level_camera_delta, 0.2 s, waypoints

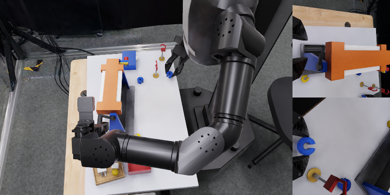R 124 1151 877, -44 74 -51, -76 -1 65, 34. L -185 904 454, 0 77 64, 100 0 0, 31. Camera 1192, 0 85 53, 100 0 0

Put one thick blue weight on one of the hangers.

R502482500500500500488 L500500500500500500501
